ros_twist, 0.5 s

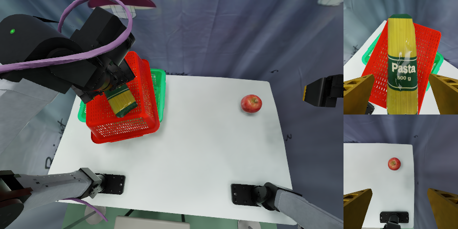R 275 -358 304, 45 1 -89, 0 -100 -1, 93. L 308 221 276, 46 33 -82, 59 -81 1, 93. Camera 93 6 612, 34 5 -94, 7 -100 -3

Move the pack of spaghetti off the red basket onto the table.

right_twist: {linear: {x: 0.000, y: 0.000, z: 0.000}, angular: {x: 0.00, y: 0.00, z: 0.00}}
right_gripper: {position: 0.093}
left_twist: {linear: {x: 0.049, y: 0.033, z: -0.093}, angular: {x: 0.00, y: 0.01, z: 0.00}}
left_gripper: {position: 0.093}
